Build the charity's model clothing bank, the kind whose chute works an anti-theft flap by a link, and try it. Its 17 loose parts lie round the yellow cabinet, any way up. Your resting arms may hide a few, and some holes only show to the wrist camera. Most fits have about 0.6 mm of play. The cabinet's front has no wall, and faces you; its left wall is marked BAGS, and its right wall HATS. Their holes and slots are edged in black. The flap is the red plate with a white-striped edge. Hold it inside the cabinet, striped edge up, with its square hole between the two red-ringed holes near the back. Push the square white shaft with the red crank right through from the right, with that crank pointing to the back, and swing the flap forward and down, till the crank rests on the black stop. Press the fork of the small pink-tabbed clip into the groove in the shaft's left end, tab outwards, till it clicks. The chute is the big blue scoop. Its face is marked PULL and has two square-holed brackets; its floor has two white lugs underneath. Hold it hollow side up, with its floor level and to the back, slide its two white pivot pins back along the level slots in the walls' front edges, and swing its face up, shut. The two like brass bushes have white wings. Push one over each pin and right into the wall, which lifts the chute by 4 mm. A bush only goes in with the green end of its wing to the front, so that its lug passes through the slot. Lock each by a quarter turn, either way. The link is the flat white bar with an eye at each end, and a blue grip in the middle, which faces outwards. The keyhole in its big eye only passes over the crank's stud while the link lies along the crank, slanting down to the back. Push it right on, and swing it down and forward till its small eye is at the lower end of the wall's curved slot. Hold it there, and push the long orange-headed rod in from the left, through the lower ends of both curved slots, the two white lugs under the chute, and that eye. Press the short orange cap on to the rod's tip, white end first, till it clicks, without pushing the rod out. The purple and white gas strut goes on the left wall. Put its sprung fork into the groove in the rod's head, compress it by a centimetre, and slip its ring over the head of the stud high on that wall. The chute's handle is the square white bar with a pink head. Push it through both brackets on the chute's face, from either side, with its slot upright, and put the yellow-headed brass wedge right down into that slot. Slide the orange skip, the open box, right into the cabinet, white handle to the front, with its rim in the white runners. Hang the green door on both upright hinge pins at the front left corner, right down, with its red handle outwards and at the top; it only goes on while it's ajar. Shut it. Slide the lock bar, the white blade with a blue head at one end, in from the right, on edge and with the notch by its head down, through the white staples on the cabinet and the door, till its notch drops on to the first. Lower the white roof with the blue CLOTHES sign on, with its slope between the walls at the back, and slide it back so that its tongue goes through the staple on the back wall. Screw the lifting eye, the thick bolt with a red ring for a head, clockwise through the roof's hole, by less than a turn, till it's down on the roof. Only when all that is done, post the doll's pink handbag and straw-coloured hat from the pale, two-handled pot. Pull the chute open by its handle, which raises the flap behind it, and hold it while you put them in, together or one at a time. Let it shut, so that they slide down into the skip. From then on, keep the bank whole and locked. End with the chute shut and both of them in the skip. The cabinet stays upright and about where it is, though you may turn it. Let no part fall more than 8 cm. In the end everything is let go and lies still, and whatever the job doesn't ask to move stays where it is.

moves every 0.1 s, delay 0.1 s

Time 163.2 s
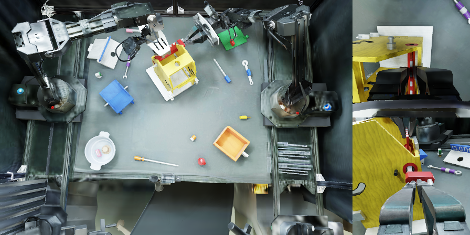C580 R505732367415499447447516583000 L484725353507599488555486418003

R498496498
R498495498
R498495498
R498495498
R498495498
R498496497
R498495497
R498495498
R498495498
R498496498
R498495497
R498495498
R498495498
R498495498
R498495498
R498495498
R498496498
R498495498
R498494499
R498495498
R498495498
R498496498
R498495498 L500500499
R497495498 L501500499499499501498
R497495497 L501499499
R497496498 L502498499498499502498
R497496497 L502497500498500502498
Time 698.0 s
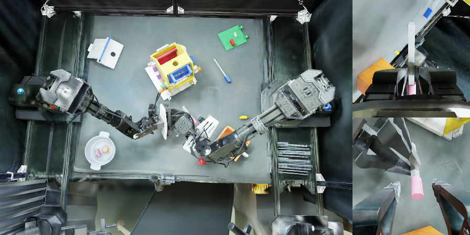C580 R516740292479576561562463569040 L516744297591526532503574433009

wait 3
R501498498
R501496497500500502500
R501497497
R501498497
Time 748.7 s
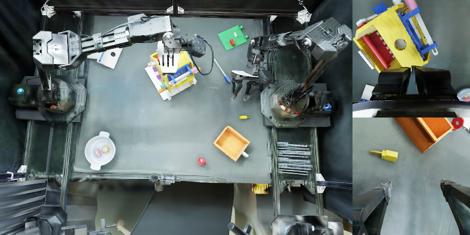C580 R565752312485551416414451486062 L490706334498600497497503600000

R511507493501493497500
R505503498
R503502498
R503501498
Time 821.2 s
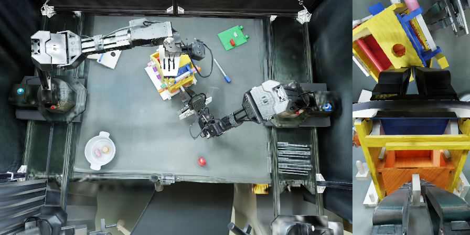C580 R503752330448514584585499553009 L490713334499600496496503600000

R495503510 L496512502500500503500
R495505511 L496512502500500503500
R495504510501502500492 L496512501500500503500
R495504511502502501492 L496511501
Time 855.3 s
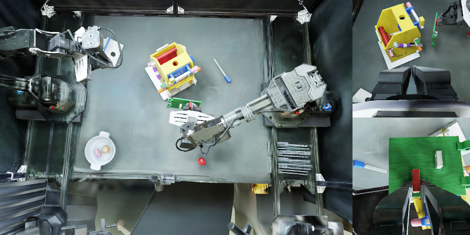C580 R513733306501578563401493511009 L449688326565576507488501599000

R501511512506498494493
R496508514503499497493
R494506513
R495505511
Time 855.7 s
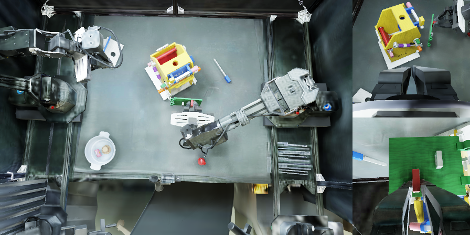C580 R514737310504573568400499507009 L449688326565576507488501599000

R499504505
R500502501
R502501500
R502500499
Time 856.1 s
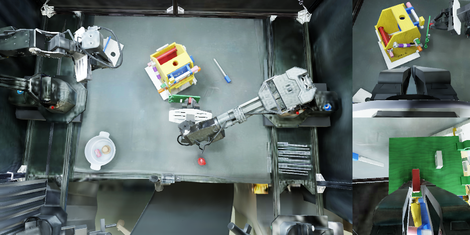C580 R512738312504573569400499507009 L449688326565576507488501599000

hold
R502500499
R502501499
R502500499
R502500499
R502500499
hold
R502500499
R502500499
hold
R502500499
R501500498
R501501499
R501501499
R500500498
hold
R501501498
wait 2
R501501498
hold
R500500501
R499500504501500499493
R498499505
R497500507
R497499510502501500493
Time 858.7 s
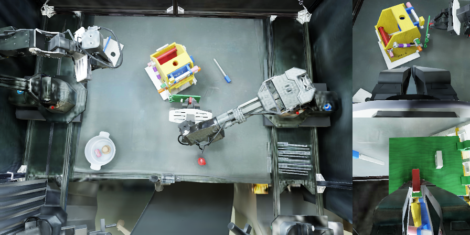C580 R513738313505572569400501507009 L449688326565576507488501599000

R496498509
R496499510
R496500510
R497503508501501500493
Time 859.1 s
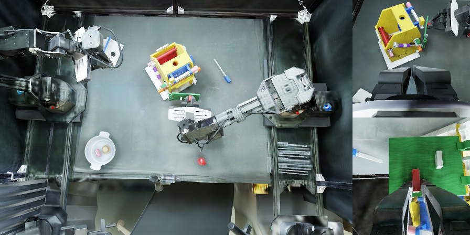C580 R512738315505571571400501507009 L449688326565576507488501599000

R498506507
R498505504
R498503503
R499501504
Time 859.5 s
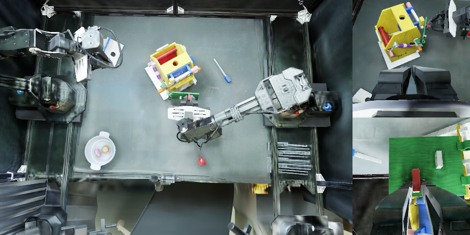C580 R512740316506570571400502507009 L449688326565576507488501599000

R499500503
R499500504
R499500503
R499500504
R499500503
R498499503
R499500503
R498499503
R499500504
R499500503
R499499503
R499500503
R499499503
R499500503
R499499503
R499500504
R499499503
R499499503
R499500503
R499500504
R499500504
R500500503
R499500503
R499498505501501502493
R499497506501502503493
R499497506500502503493
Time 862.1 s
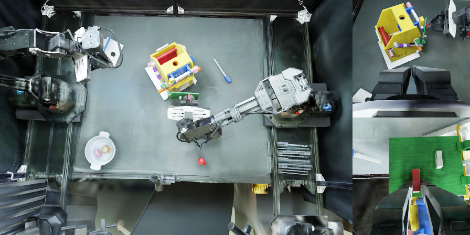C580 R511740316506570571400501507009 L449688326565576507488501599000

R499499507
R500499507
R500497505
R500496504
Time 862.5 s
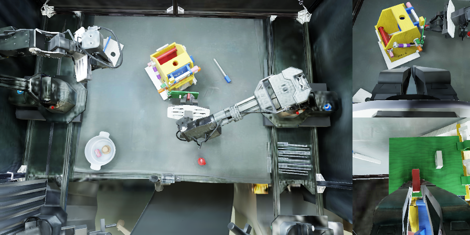C580 R511740317506570571400501507009 L449688326565576507488501599000

R500496504
R500496504
R499496503
R499496504
R500495503
R499495503
R499495503
R499496504
R499496503
R500496503
R499496504
R499496504
R500496504
R499496503
R500496504
R499496503
R499496503
R500496504
R499496504
R499496503
R499496503
R499495503
R500499504
R499500503
R500502502
R500503502
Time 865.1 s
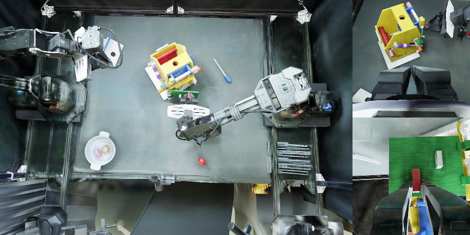C580 R511740318505570571400500508009 L449688326565576507488501599000

R500505502
R501506501
R501508502
R500508502
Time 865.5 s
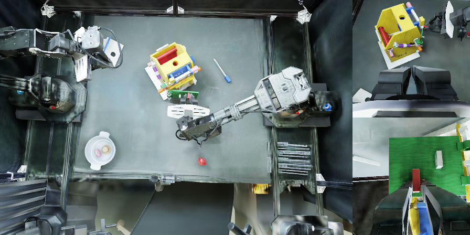C580 R511741318505570571400499508009 L449688326565576507488501599000

R500500500
R500500500
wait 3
R499501499
R500501498
R500501498
R501500498
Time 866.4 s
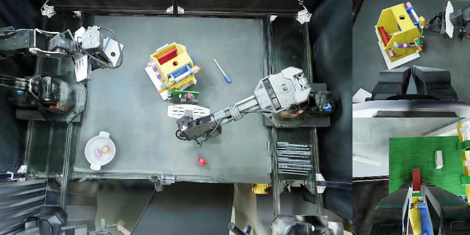C580 R512741318505570571400499509009 L449688326565576507488501599000

R500501498
R500500498
R501501498
R500501498
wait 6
R500500498
R500499497500500501493
R500500497
R499500498
R499499498
R500499498
hold
R499499498
R499500498
R499500498
R499499498
hold
R499499498
hold
R499499498
hold
hold
hold
hold
R499502500
R500503500
R499505501
R500507501
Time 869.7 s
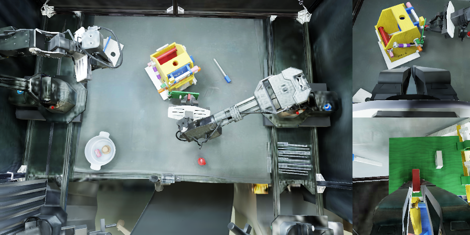C580 R512741317505570571400498509009 L449688326565576507488501599000

R500508501
R501510500
R500500500500500500493
R500500500
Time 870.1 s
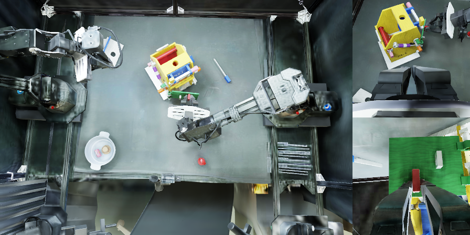C580 R512742317505570572401497510009 L449688326565576507488501599000

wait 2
R500501500500500498493
R500501500499500497493
R499503499
R500505500
R500506500
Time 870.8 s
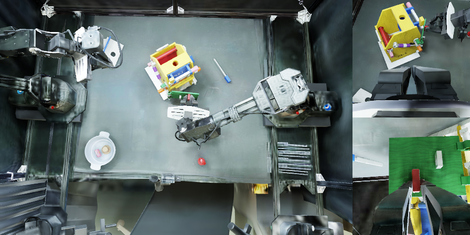C580 R512742317506570572401498510009 L449688326565576507488501599000

R500508501
R500508500
R500510500
R500500500500500500493
R500500500
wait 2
R500500499499500499493
R500500500499500498493
hold
R499501500499499497493
R499504500
